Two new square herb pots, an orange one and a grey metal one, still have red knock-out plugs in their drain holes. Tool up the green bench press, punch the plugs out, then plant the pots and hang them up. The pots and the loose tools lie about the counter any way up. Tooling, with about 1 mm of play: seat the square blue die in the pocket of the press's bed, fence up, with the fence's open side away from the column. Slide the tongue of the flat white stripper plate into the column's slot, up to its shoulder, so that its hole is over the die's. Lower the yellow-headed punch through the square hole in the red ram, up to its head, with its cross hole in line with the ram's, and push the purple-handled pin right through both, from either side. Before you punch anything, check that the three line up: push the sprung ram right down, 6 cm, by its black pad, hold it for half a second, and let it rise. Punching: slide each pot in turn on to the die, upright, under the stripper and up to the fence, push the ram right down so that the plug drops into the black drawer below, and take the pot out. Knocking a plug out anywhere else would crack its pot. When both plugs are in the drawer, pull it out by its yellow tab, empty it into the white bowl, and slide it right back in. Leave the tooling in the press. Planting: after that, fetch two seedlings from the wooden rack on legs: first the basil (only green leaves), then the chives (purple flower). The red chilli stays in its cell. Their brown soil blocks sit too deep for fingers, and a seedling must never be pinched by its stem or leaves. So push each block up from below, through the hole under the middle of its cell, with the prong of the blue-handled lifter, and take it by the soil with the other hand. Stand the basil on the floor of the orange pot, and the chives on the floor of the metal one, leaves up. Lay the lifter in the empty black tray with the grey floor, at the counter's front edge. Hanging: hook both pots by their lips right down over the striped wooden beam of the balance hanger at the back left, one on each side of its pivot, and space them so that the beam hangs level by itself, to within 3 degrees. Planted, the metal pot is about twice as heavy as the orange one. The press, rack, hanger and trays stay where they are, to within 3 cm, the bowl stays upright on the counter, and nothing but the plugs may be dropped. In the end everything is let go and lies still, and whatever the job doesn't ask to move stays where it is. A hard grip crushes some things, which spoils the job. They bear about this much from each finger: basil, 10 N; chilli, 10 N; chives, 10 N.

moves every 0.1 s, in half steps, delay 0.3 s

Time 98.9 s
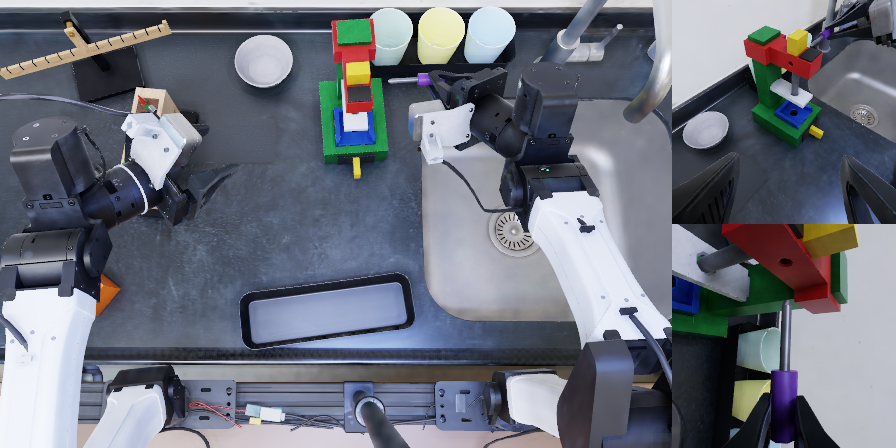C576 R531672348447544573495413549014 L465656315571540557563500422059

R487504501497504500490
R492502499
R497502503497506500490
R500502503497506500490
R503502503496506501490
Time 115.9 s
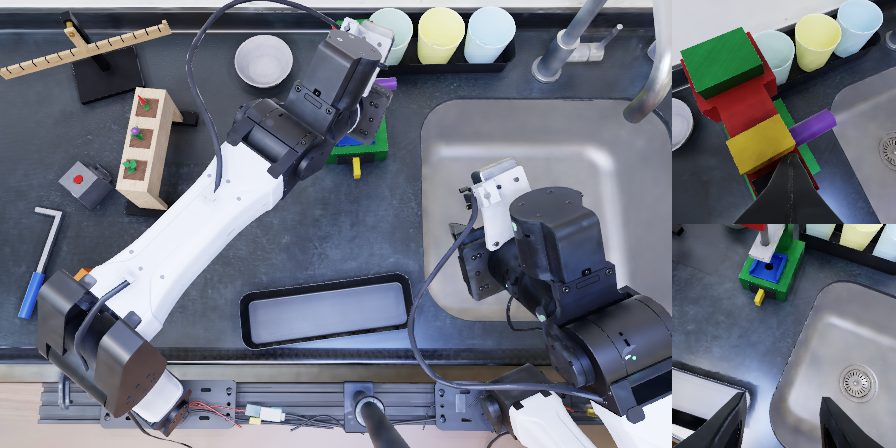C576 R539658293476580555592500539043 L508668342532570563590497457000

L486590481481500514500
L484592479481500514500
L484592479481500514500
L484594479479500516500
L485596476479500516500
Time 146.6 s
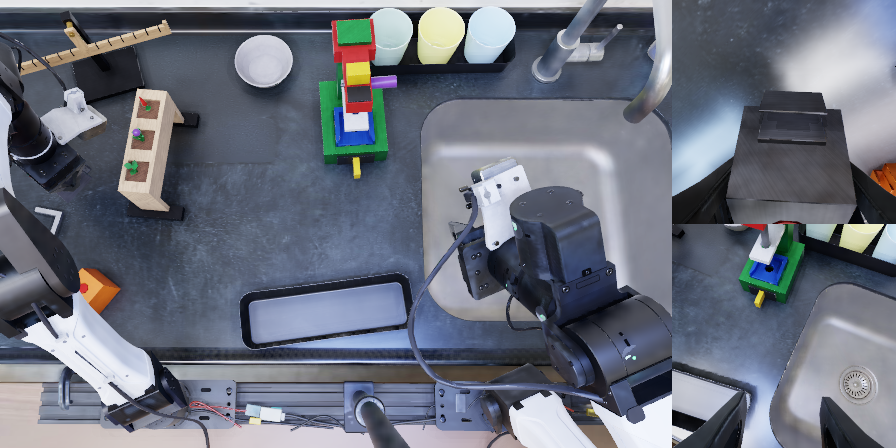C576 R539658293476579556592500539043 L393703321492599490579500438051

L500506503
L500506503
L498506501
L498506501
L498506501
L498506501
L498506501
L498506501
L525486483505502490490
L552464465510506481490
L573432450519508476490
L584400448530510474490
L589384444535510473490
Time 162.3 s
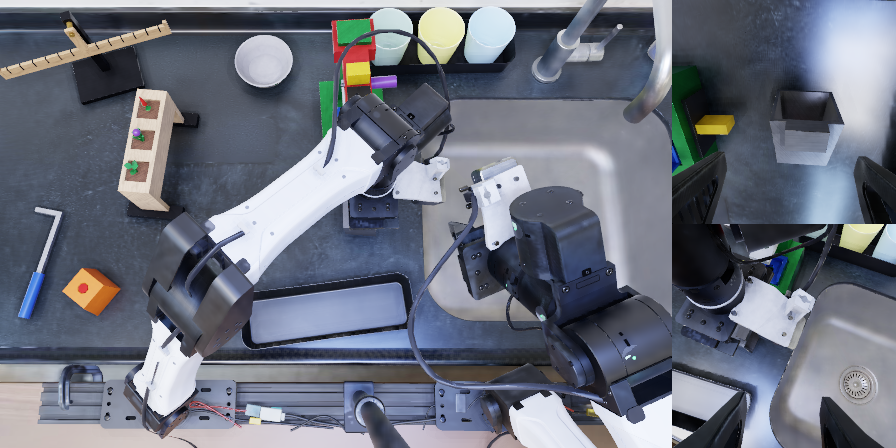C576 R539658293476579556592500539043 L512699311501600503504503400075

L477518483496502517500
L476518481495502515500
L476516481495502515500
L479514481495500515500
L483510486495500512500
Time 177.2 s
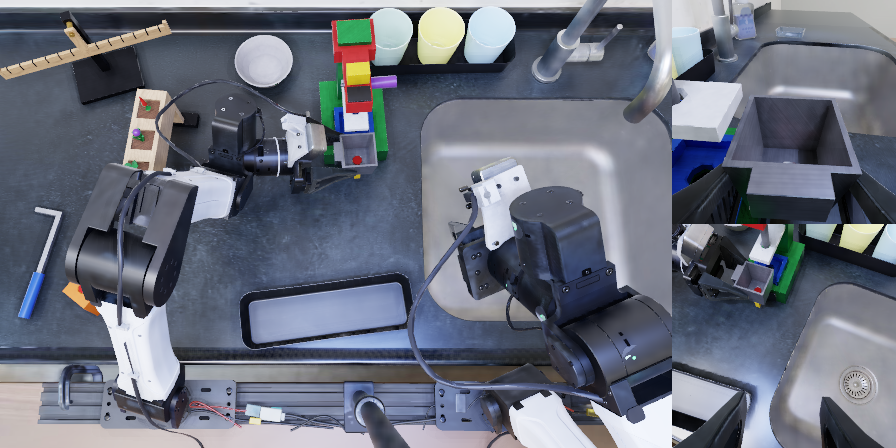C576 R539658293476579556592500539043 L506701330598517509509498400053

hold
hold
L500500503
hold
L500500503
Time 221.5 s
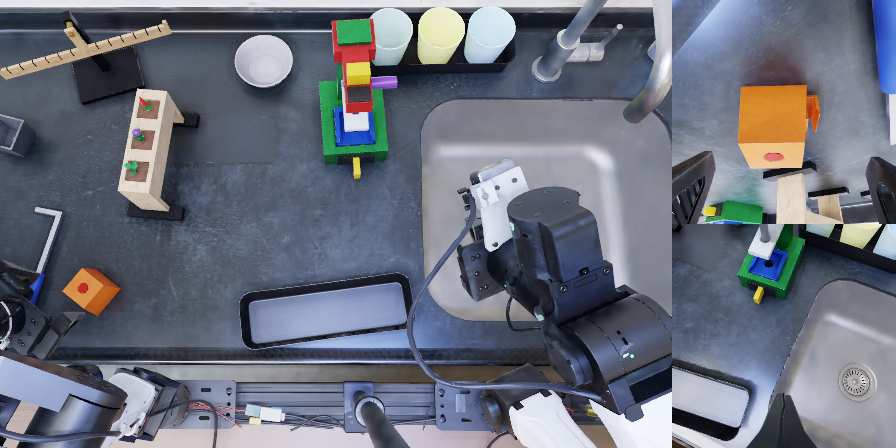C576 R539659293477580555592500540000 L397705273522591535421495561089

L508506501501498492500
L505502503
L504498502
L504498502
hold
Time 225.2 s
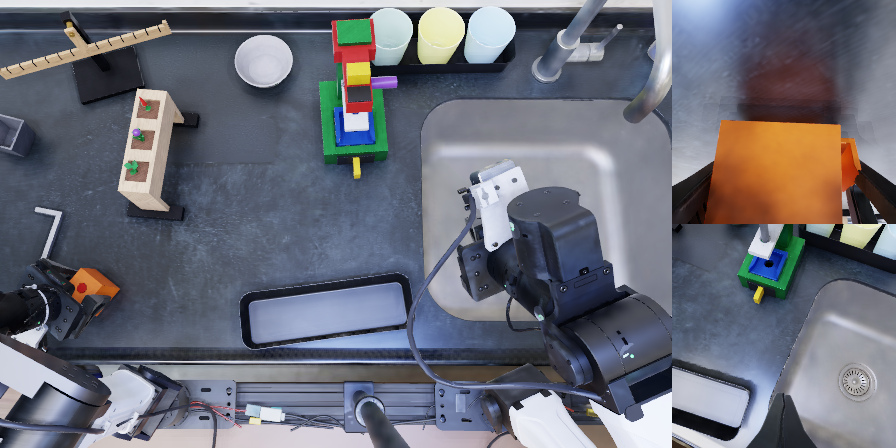C576 R539659293477580555592500540000 L404716279527590535419501559063

L502478496
L497478497
L497478497
L496480498
L497486500
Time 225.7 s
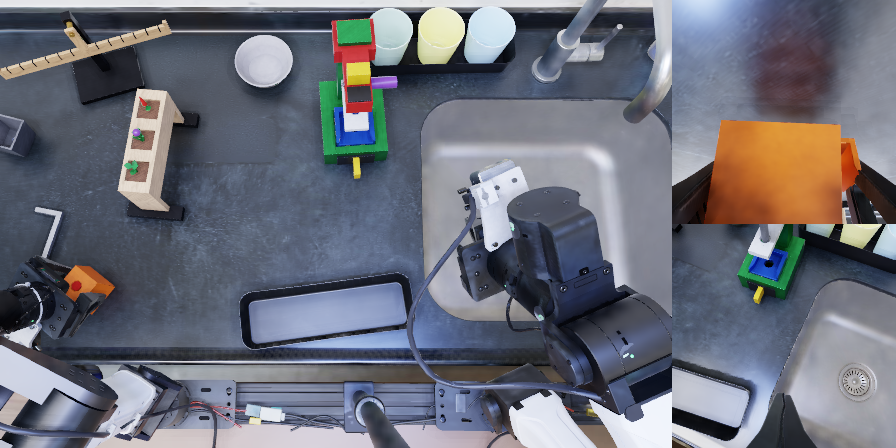C576 R539659293477580555592500540000 L404713279527590535419502559063

L499494498
hold
hold
hold
hold
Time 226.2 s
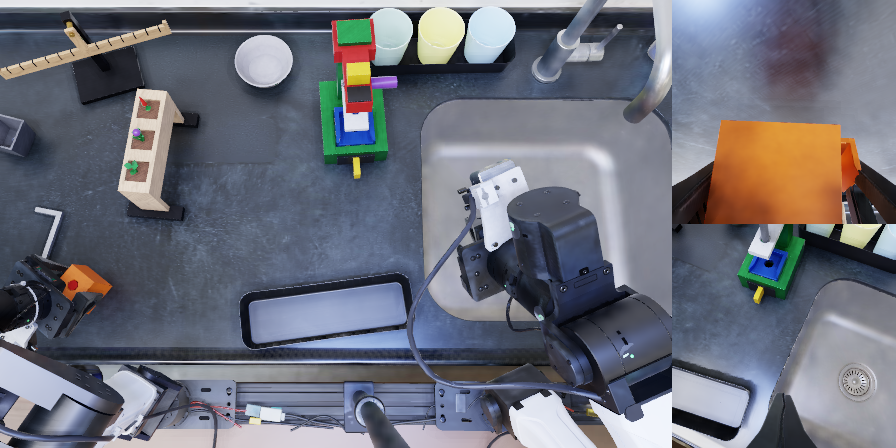C576 R539659293477580555592500540000 L403711279527590535419501559063

L522490486492508507490
L546480471486514512490
L545482469485514510490
L555478468486516515490
L561476466486518517490
L560456474490522528490
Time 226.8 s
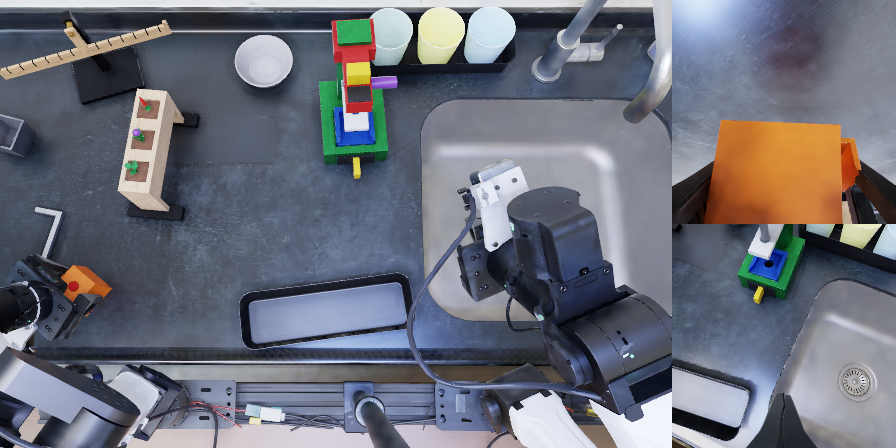C576 R539659293477580555592500540000 L405707278522592533421497562063

L552440481493520535490
L542444482493516535490
L532440485493514538490
L523446496496512541490
L518454506500512543490
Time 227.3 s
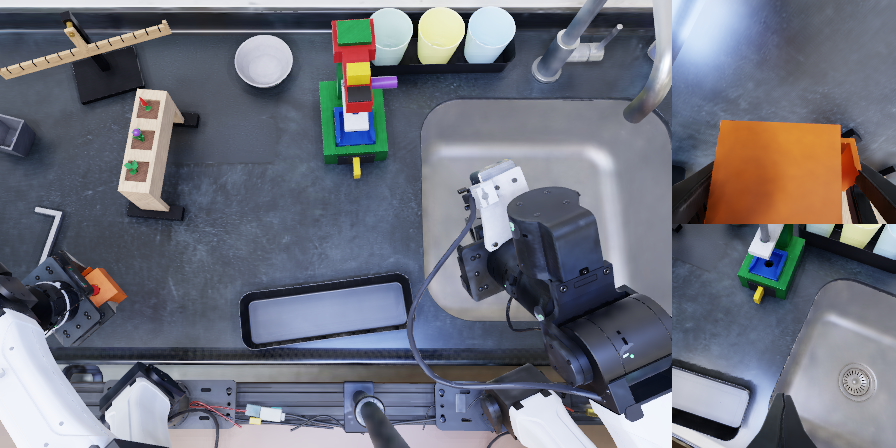C576 R539659293477580555592500540000 L417695275507595529437481575063

L508476530505510543490
L499492554512508545490
L498504571514510546490
L500512582517512547490
L505518585517514547490
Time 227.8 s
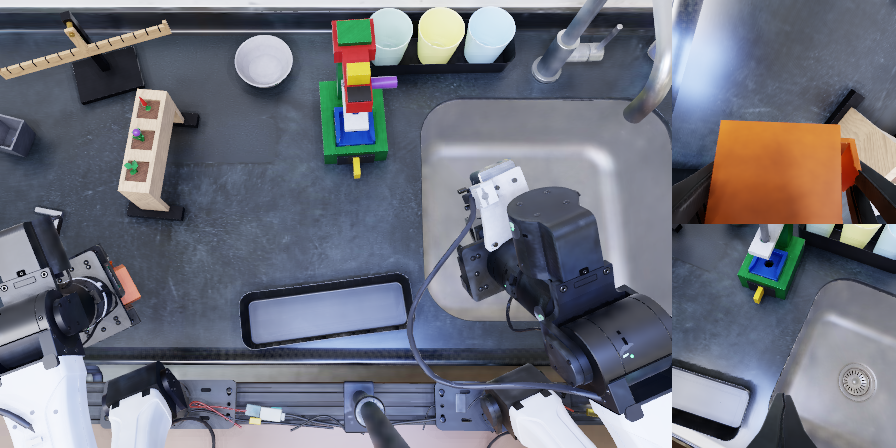C576 R539659293477580555592500540000 L424687276491595530457469585063

L509520587517516547490
L515520588517516547490
L518518585518516545490
L518516582517518544490
L519516579517522544490
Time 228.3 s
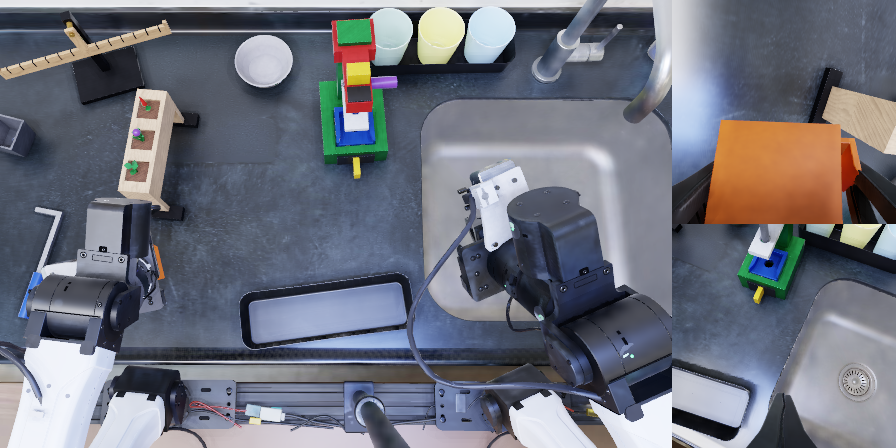C576 R539659293477580555592500540000 L430689286475590536484460590063

L521514579517524547490
L524516580515528548490
L527516580514528549490
L528516581515530551490
L533516580515530551490
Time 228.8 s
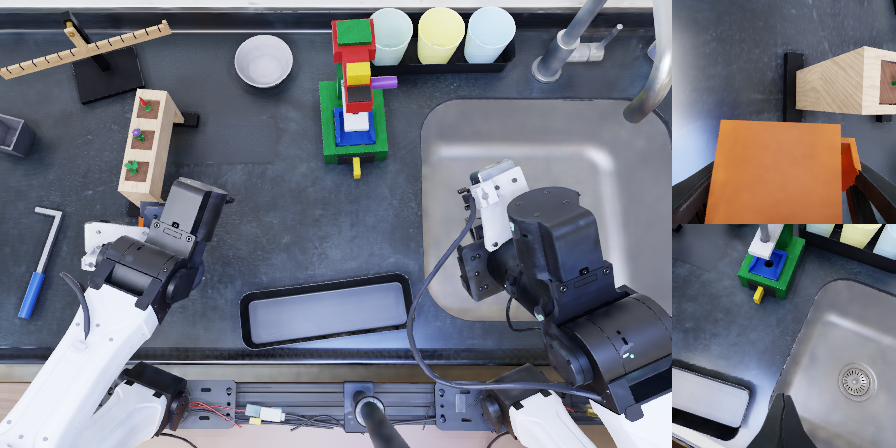C576 R539659293477580555592500540000 L437693298461582543511458590063

L535514580515532551490
L534514579516532552490
L534512579516532552490
L536512578516532552490
L536512575515530551490
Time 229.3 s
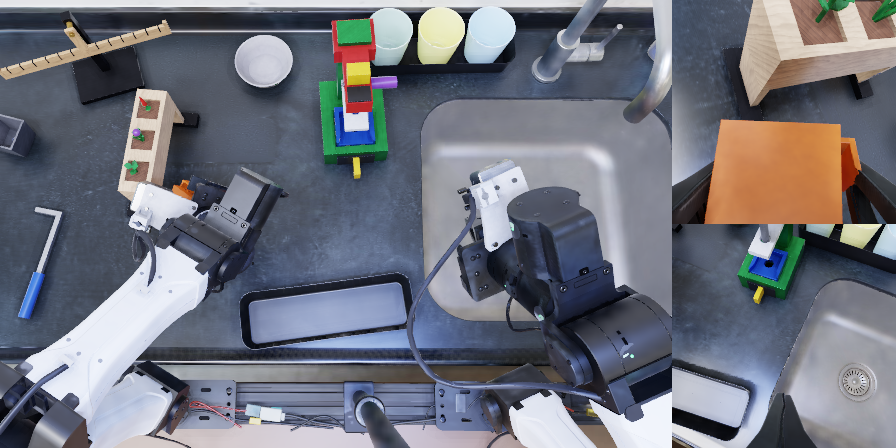C576 R539659293477580555592500540000 L444698310452569553541464584063

L538512571514530549490
L536510566515528548490
L534508561514526546490
L530508556514524544490
L528508550513522539490
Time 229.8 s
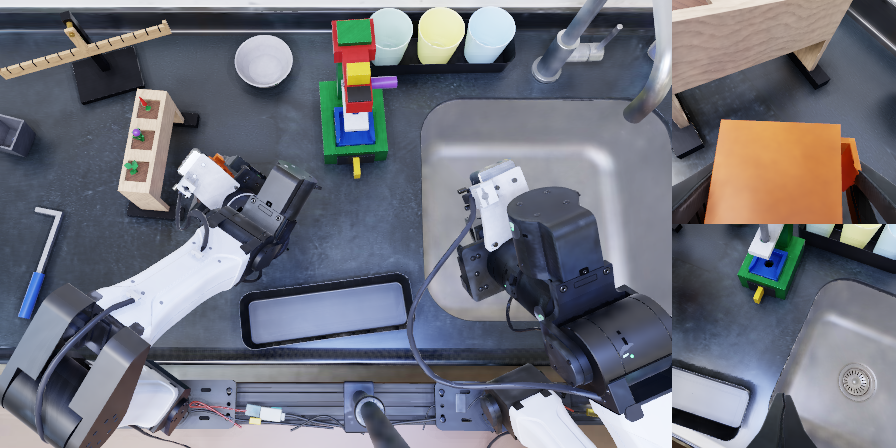C576 R539659293477580555592500540000 L452702322448555566567478571063

L527508546513520536490
L524512540512518532490
L522516534514514528490
L513522524514508519490
L507524515513504512490
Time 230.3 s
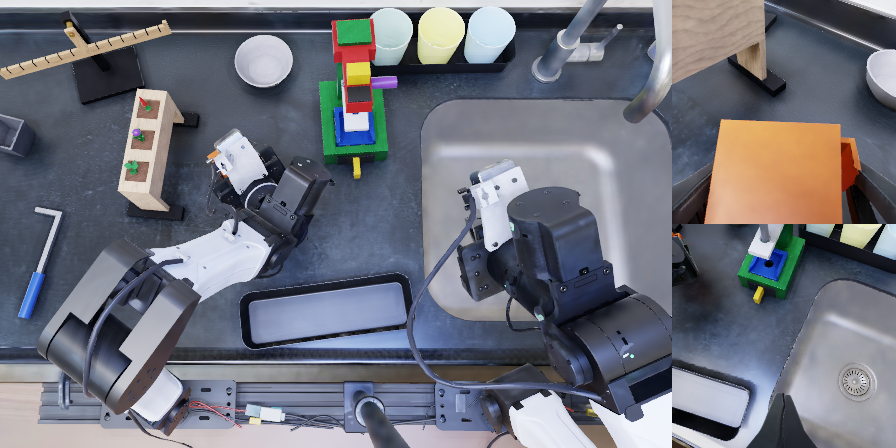C576 R539659293477580555592500540000 L458705332450543575581494558063

L501514507514500507490
L501512504514498501490
L498514501513498499490
L499520498510498499490
L497520497508498501490
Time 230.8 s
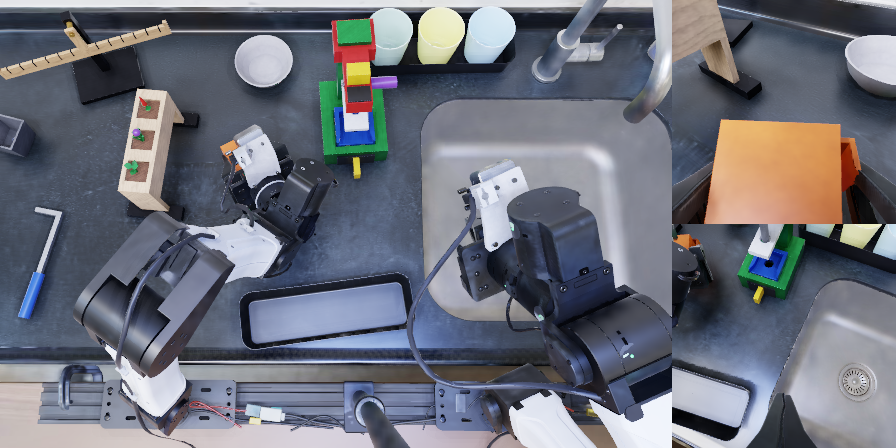C576 R539659293477580555592500540000 L461710336452537579586502552063

L497520497507498499490
L497522497507498499490
L497526497507498499490
L497522497507498499490
L496516495509498498490
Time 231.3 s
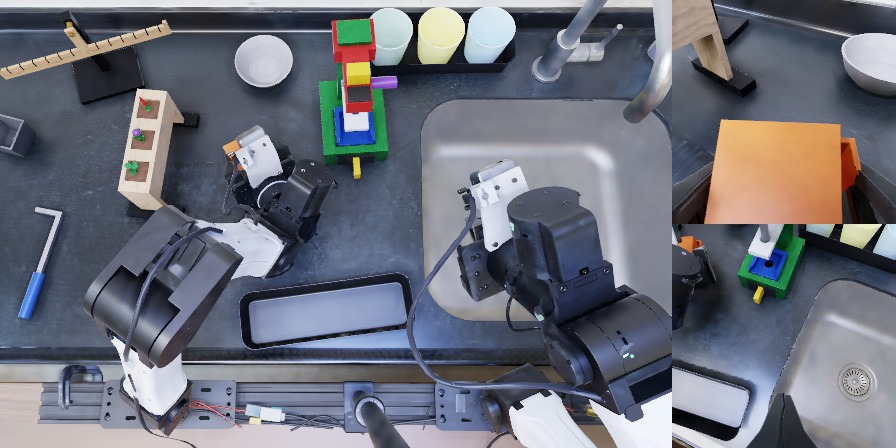C576 R539659293477580555592500540000 L461712337452536580586501551063

L496508495509498498490
L496508495509498498490
L496510495507498499490
L495510494507498499490
L496508495507498499490
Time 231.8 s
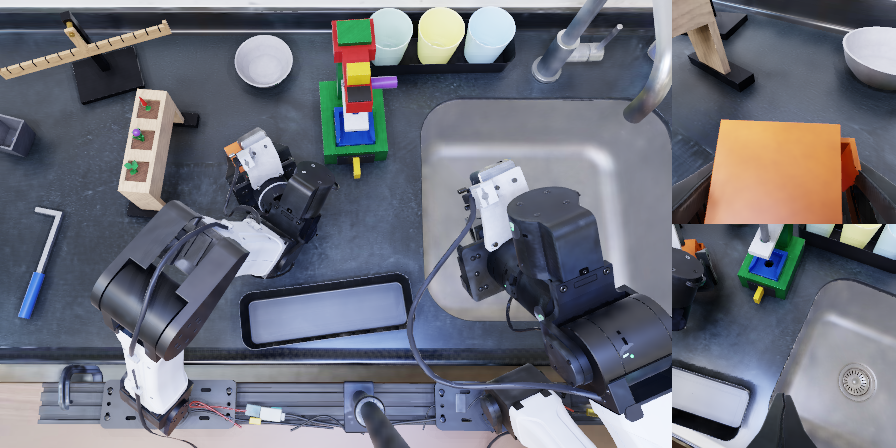C576 R539659293477580555592500540000 L461714337452536580586501551063

L497504497506498500490
hold
hold
L502504499
L502504499
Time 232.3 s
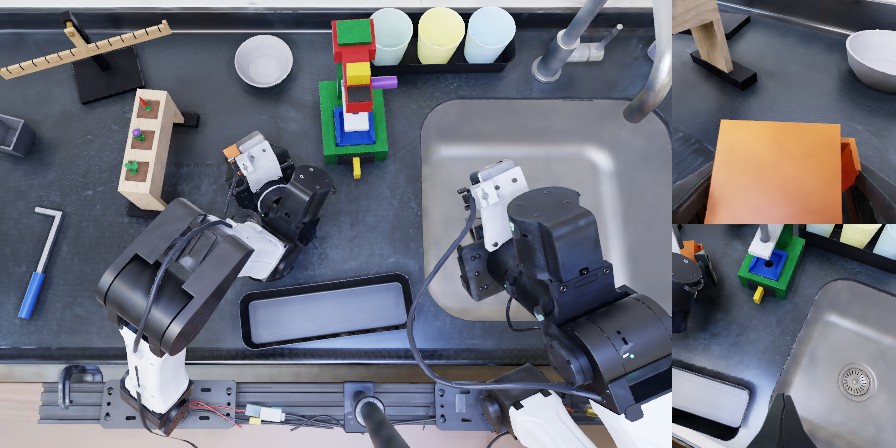C576 R539659293477580555592500540000 L461714337451534581585499552063

L502504499
L502504499
L502504499
L502504499
L502504499
L502504499497500500526
L502504499497500500526
L502504499497500500523
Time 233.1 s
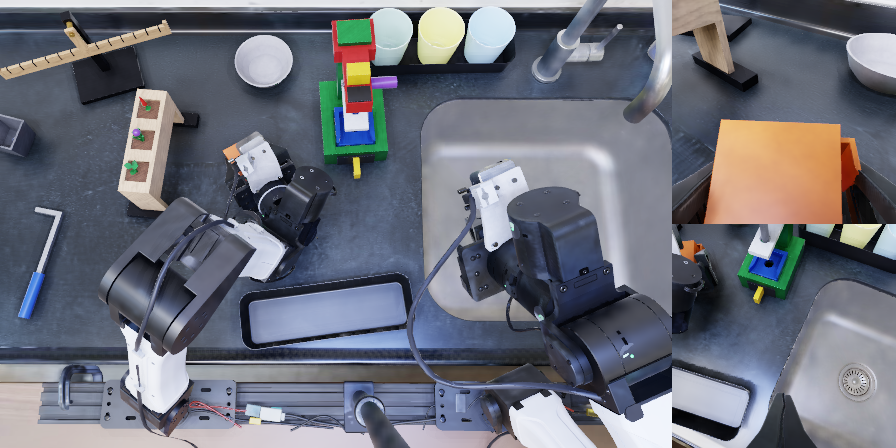C576 R539659293477580555592500540000 L461714337451533581585498552063

L503496503
L504490505
L504490505505500496500
L505490506505500496500
L504490507
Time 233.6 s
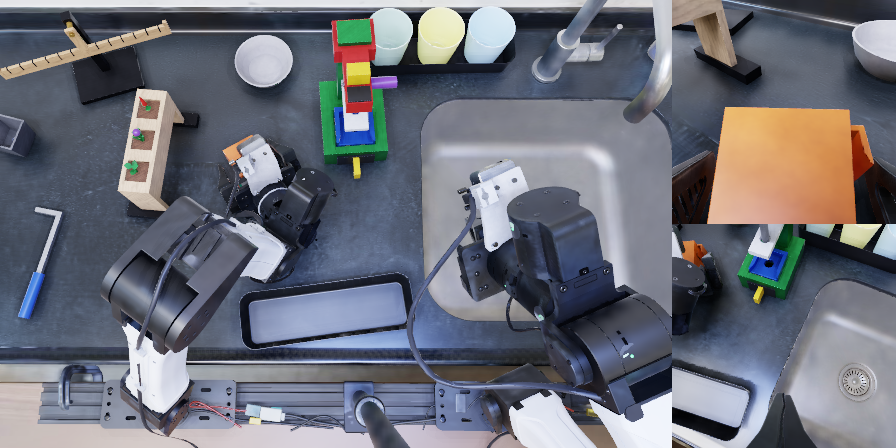C576 R539659293477580555592500540000 L460716336450535580585501552087

L502490506
L502490506
L502490506
L504490505
L504490505
L502490506
L502490506
L504490505
L504492505
L504492505
L503492503
L501494502
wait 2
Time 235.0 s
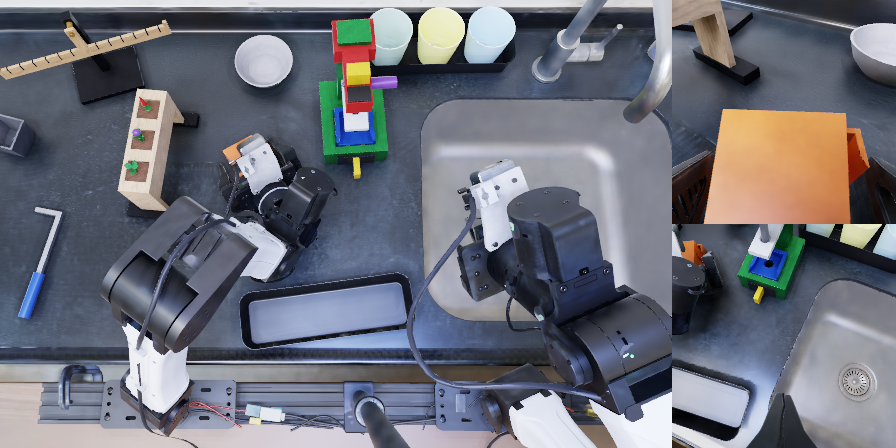C576 R539659293477580555592500540000 L460716336451534580585500553087

hold
hold
L502494490497500497500
L506488482493498495500
L510484475490498495500
L512492468487498498500
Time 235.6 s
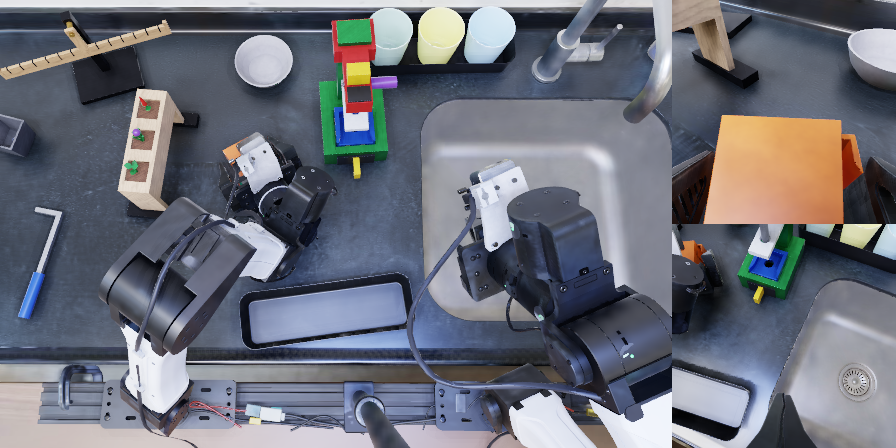C576 R539659293477580555592500540000 L461715336451534580585498553087

L511504464482500500500
L507514459477500501500
L504514462473502500500
L505514464469502498500
L500510466466502495500
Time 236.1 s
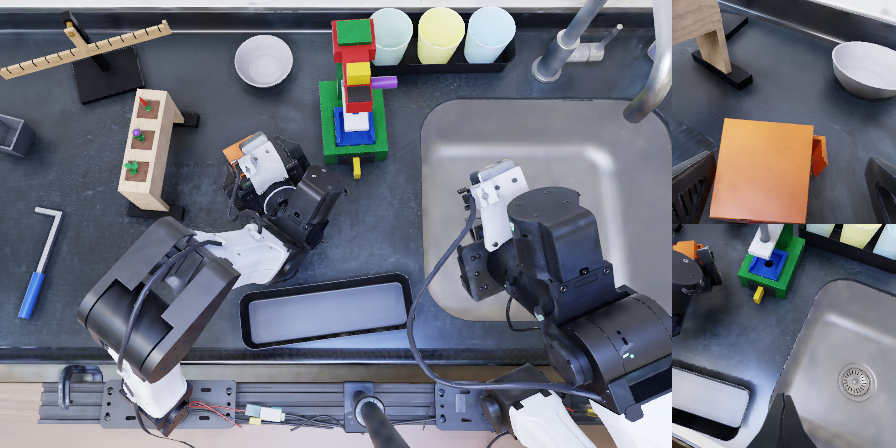C576 R539659293477580555592500540000 L465709334454537580585493552087

L495508467464502495500
L490506464461500494500
L487504464459500496500
L486502462456500496500
L483500459455500494500
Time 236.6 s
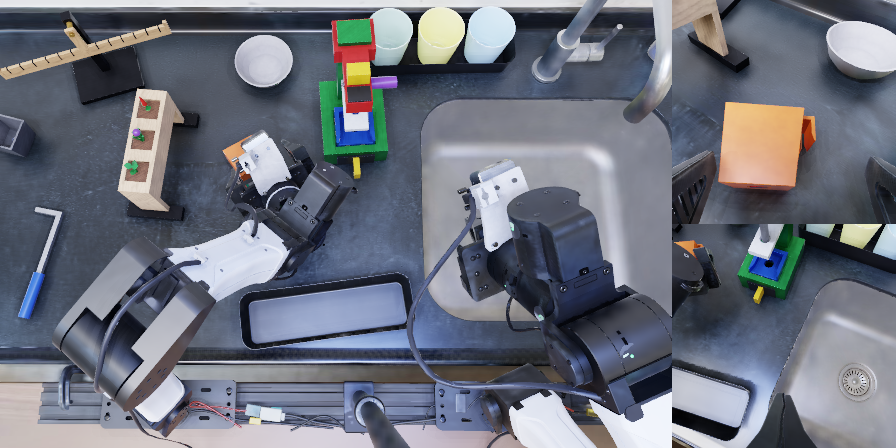C576 R539659293477580555592500540000 L468706331460551576586491551087

L482500458451500492500
L480498459450500491500
L479504463444504490500
L477508464438506490500
L472514471434506488500
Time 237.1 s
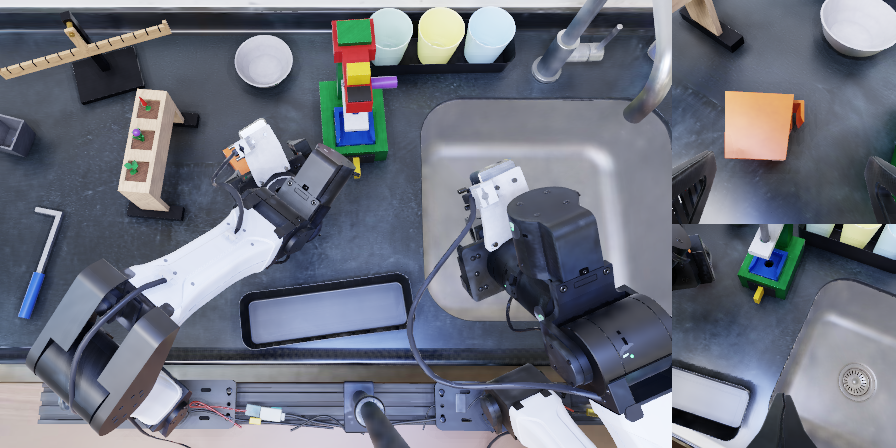C576 R539659293477580555592500540000 L470702328467567567586491550087

L471518475431508488500
L472522477431508488500
L472532474429510488500
L475538471427510486500
L475538471427510484500
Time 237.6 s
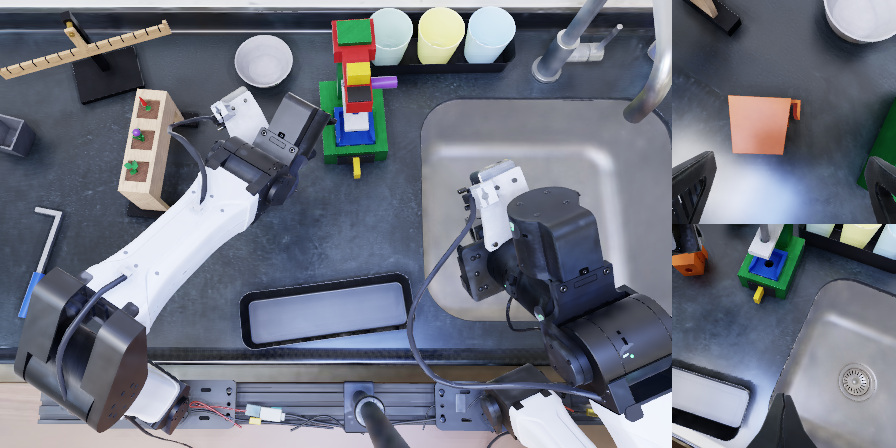C576 R539659293477580555592500540000 L469695331480584550585489552087

L475542474429510482500
L476546473430508481500
L477552470436508484500
L480554467443508486500
L484552463448508489500
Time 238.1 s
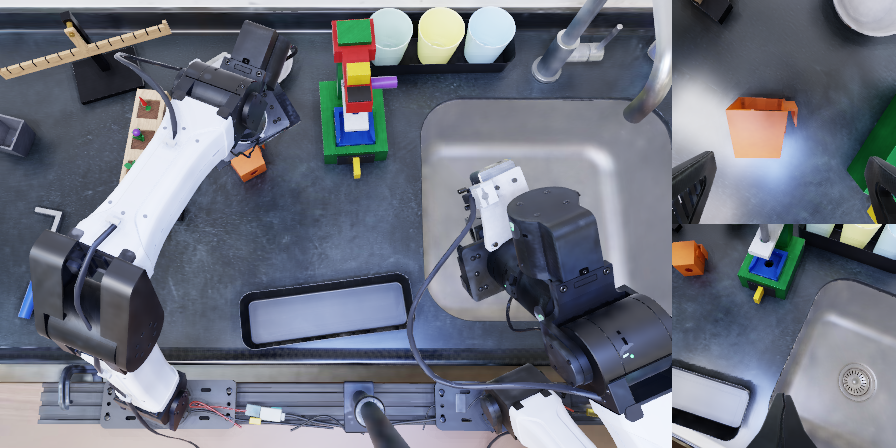C576 R539659293477580555592500540000 L466693337494596526584491553087

L487552464457506493500
L487550466462506496500
L485552465466504498500
L485550471467502499500
L484550472470502499500
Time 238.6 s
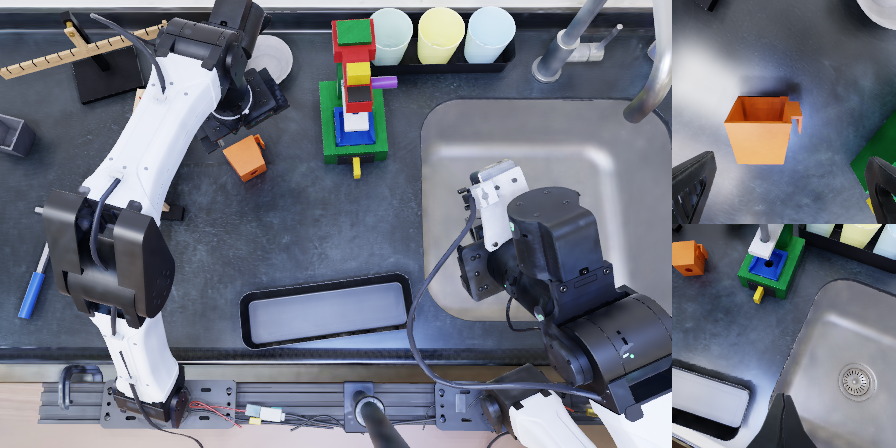C576 R539659293477580555592500540000 L464697339503599510584492553087

L484544472472502501500
L485540468474502501500
L487536469474502501500
L488536468474502501500
L488536468476502503500
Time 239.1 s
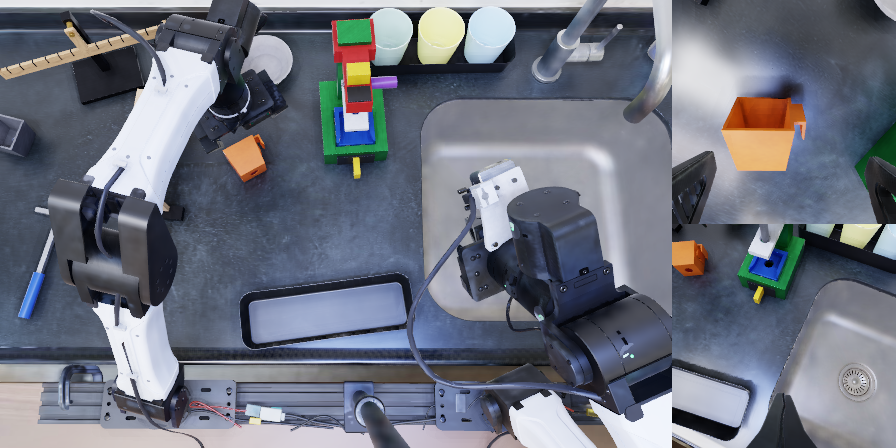C576 R539659293477580555592500540000 L463699340505600506585493553088

L485538468476502503500
L487532469476502503500
L491520474483502502500
L496506483490502501500
L501498492
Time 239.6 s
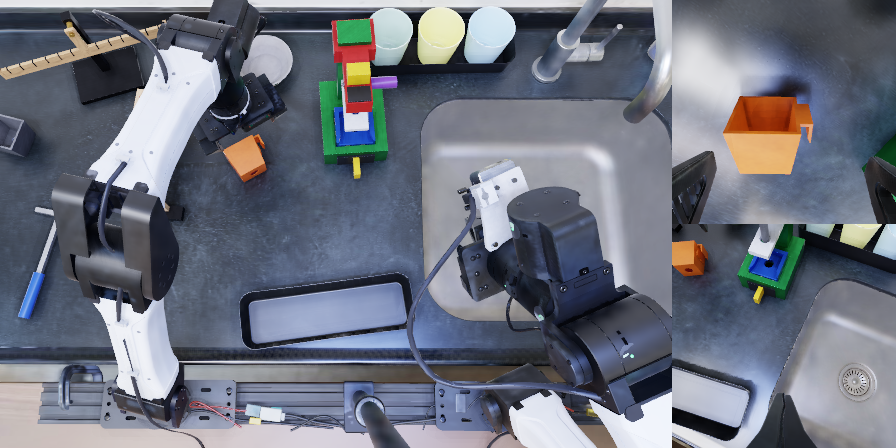C576 R539659293477580555592500540000 L462702338505600501585496553088

L502496496
hold
hold
hold
hold
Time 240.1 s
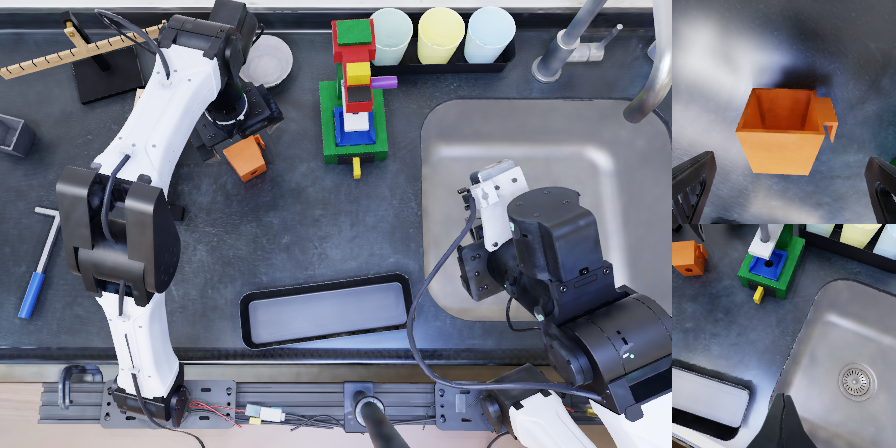C576 R539659293477580555592500540000 L461704336504600494585500552088

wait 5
L501516507
L499536511506500500500
L501546510
L501554507
L502548506
L504542507503500500500
L501540502
L499538498498500501500
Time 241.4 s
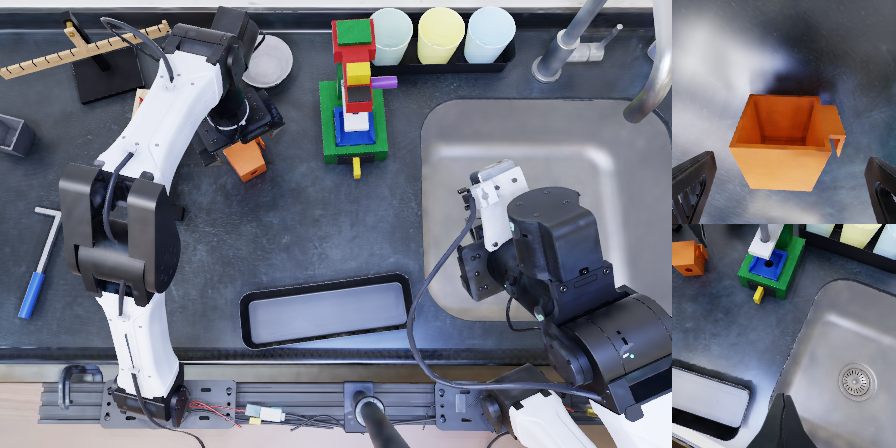C576 R539659293477580555592500540000 L461709335504600494585499552088

L499538496
L499530498
L499528498
L499528498
L499528498
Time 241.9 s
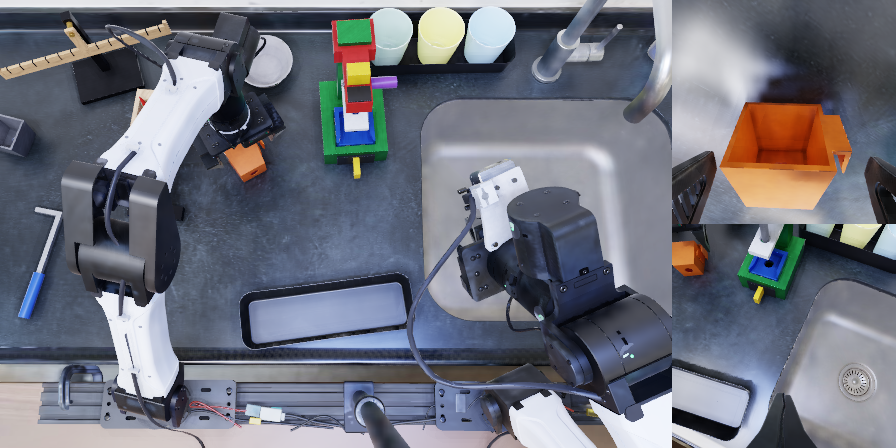C576 R539659293477580555592500540000 L461711335505600495585499552088

L499528498
L499526498
L499518498
L500508500500500500460
L498500501501500502460
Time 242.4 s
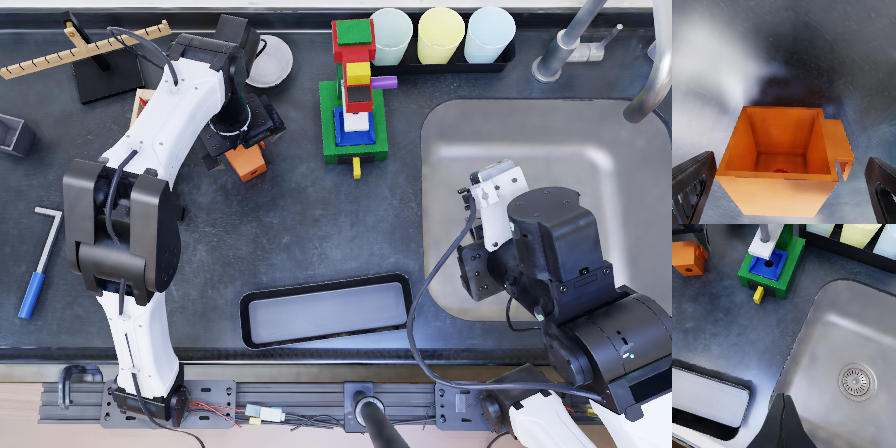C576 R539659293477580555592500540000 L461713335504600494585499552088

L498498501500500500460
L500498500500500500460
L500498500500500500460
L500498500500500500460
L498468494
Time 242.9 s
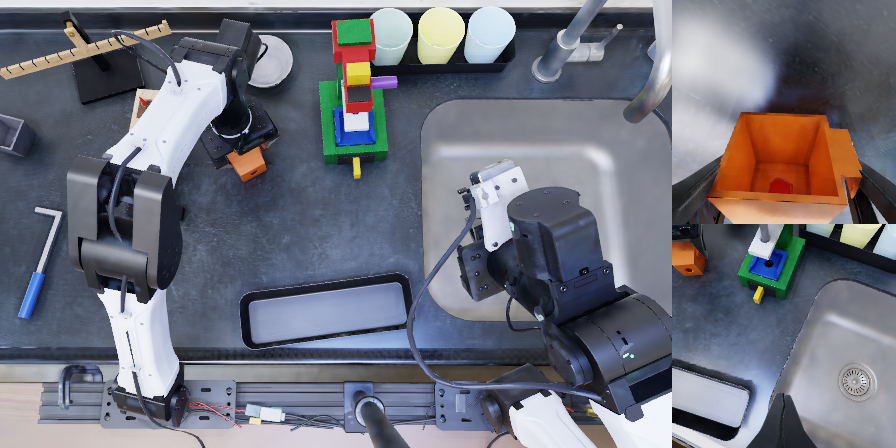C576 R539659293477580555592500540000 L461715335504600494585500552064

L498436489
L499434493
L500432503
L500444503
L499456496
L498468489
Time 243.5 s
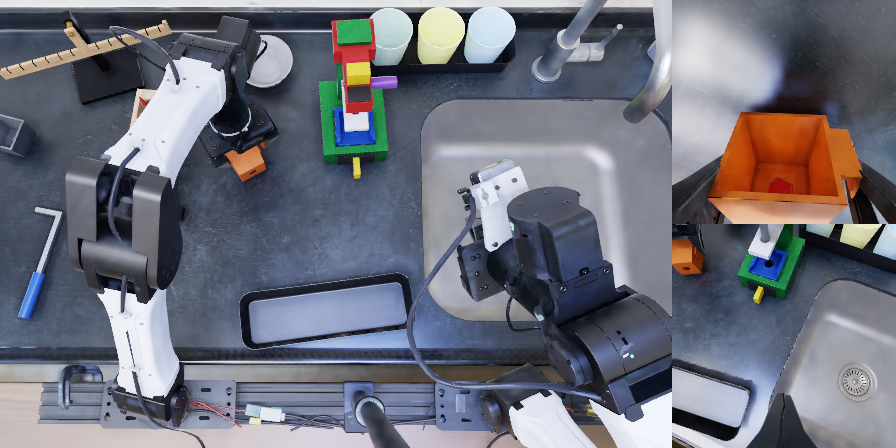C576 R539659293477580555592500540000 L461711336504600493585500552064

L498470489
L498470491
L499470493
L499472496
L499476498
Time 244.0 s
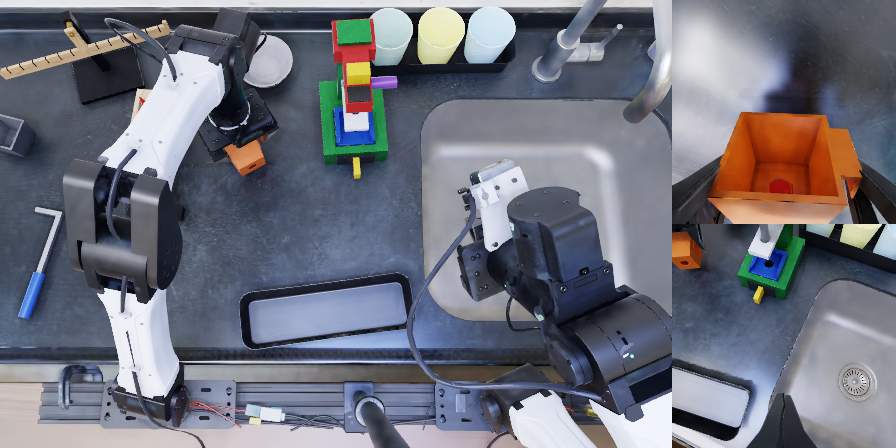C576 R539659293477580555592500540000 L462710336504600493585500552064

L500480500
L500482500
L500486503
L501492504
hold
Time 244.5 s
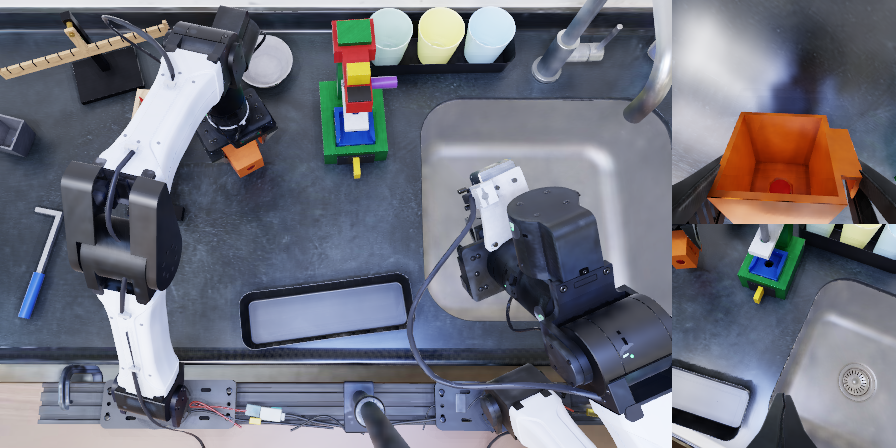C576 R539659293477580555592500540000 L461707335504600492585501552064

hold
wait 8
L504502507515498505490
L506500516532498512490
L517490507546500516490
L527474503555504518490
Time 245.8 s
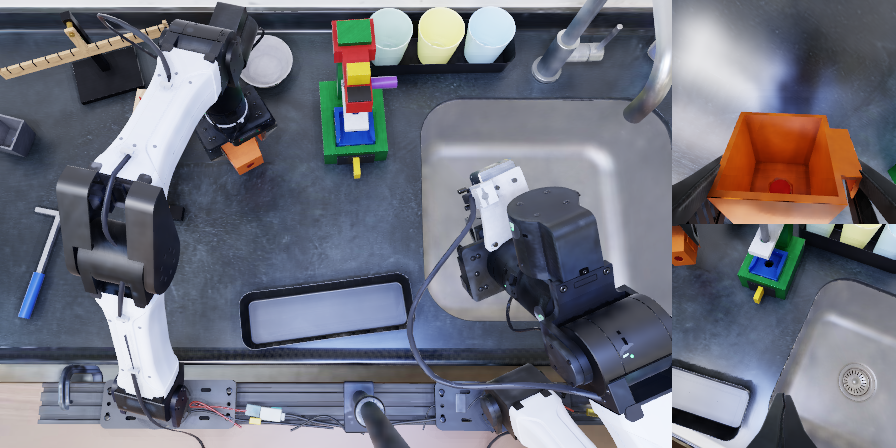C576 R539659293477580555592500540000 L461706335504600494585500552064

L533462501561504518490
L533460501564504519490
L530462498564502519490
L529464496564502519490
L527460498567500519490
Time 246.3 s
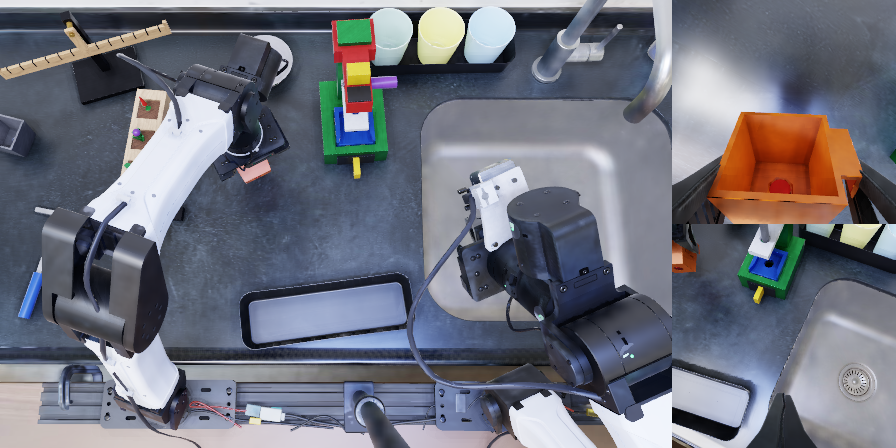C576 R539659293477580555592500540000 L466703329497599515588496547064

L527456498568500518490
L527454498570500516490
L526450496568498515490
L526448496570498513490
L527444495570498513490
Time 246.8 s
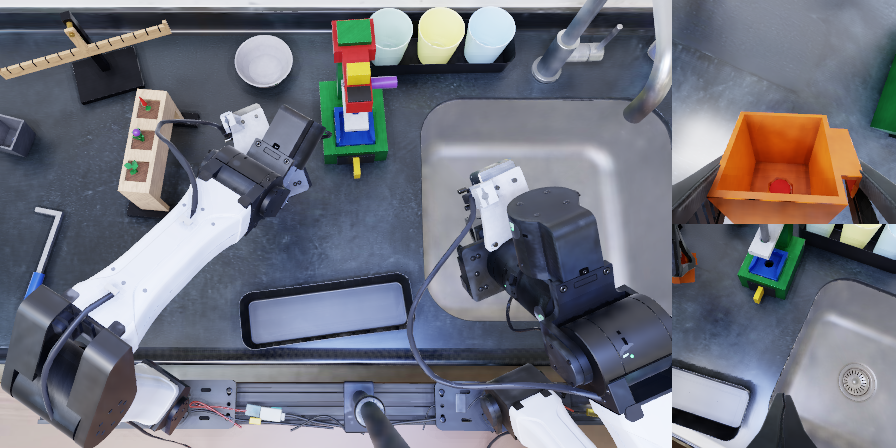C576 R539659293477580555592500540000 L473697321489589545593493536064

L529444494570500511490
L532442491570500511490
L536456498564502510490
L542470506559502510490
L542482521552500508490
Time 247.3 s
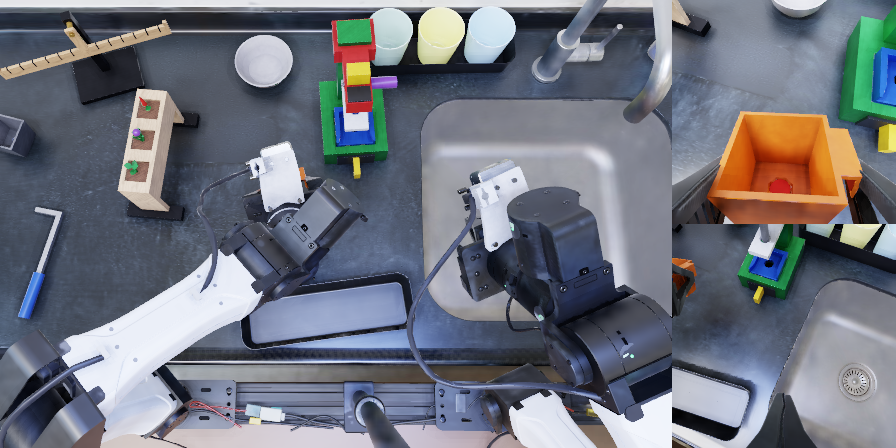C576 R539659293477580555592500540000 L481691314487568572597493524064

L547494530546500508490
L544506533541498507490
L542510530538498507490
L538506528537498503490
L536506527535498504490
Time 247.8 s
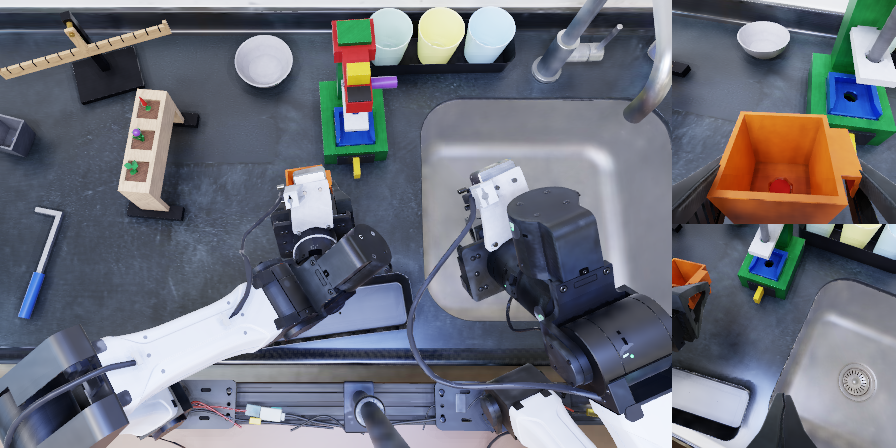C576 R539659293477580555592500540000 L490690314490547588599494515064

L534504524534498502490
L531504521531498502490
L530506516530498501490
L529506515530498501490
L527506519527498500490
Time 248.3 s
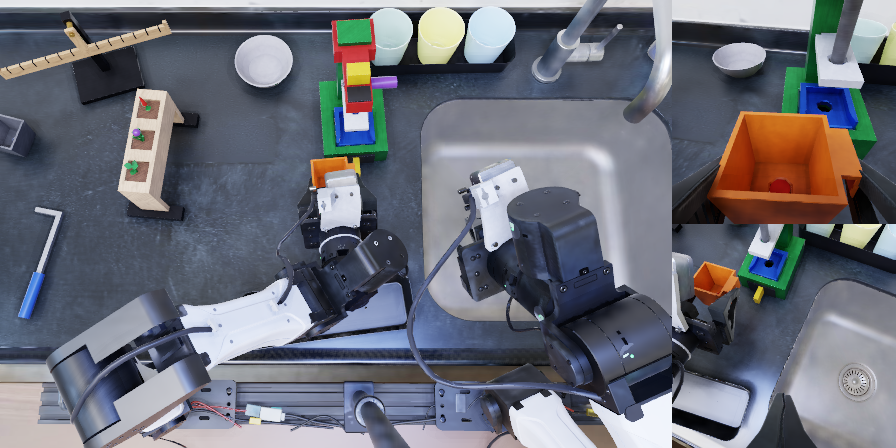C576 R539659293477580555592500540000 L499694319491533594599498510064

L525502523524496497490
L516492518520494496490
L514486522516494491490
L510486523515496490490
L508494525511496491490
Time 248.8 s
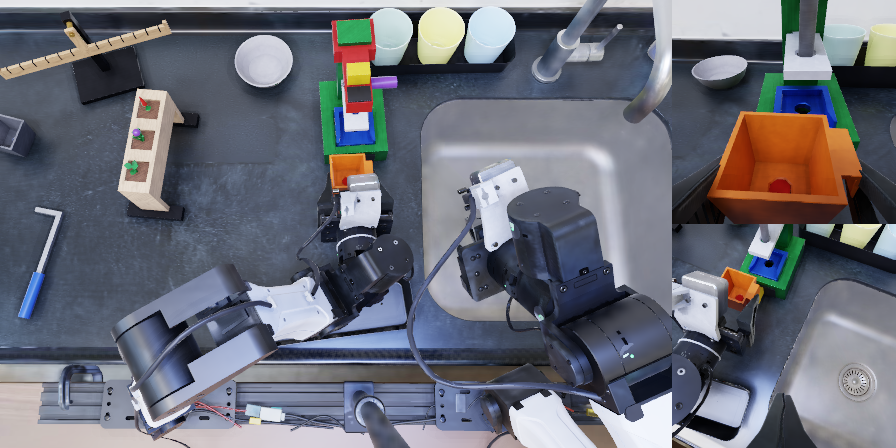C576 R539659293477580555592500540000 L505699322493524597600502507064

L507502523508498493490
L505502524508496493490
L504502526508498493490
L505506524506498492490
L504506523505498493490
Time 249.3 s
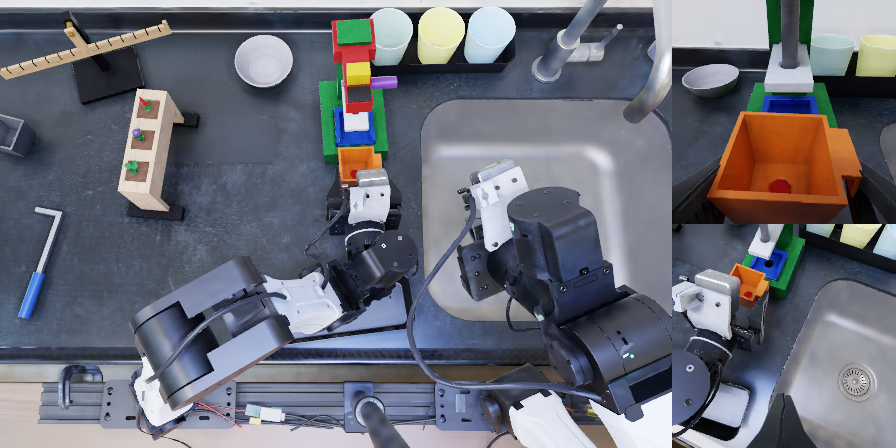C576 R539659293477580555592500540000 L508698325493520598600501507064

L504502517506498492490
L505502512505500493490
L502506509505500493490
L501506507505500493490
L501506507506500495490
